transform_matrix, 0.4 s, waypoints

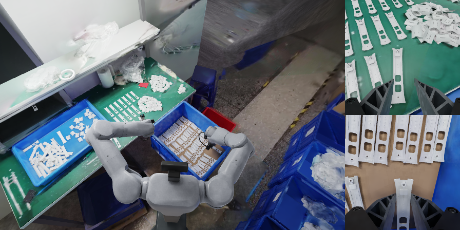R 451 -295 146, 9 -17 -98, 79 -58 17, 18. L 517 245 338, 60 27 -75, 42 -91 1, 29. Camera -178 4 1506, 56 2 -83, 6 -100 1
right matrix: 0.602 0.794 0.087 0.451 0.794 -0.583 -0.173 -0.295 -0.086 0.173 -0.981 0.146; gripper: 0.018
left matrix: 0.679 0.422 0.601 0.517 0.323 -0.907 0.271 0.245 0.659 0.010 -0.752 0.338; gripper: 0.029

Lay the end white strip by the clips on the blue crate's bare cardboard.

right matrix: 0.602 0.794 0.082 0.450 0.793 -0.583 -0.178 -0.300 -0.093 0.172 -0.981 0.133; gripper: 0.000
left matrix: 0.686 0.453 0.570 0.520 0.346 -0.892 0.292 0.254 0.640 -0.003 -0.768 0.326; gripper: 0.030
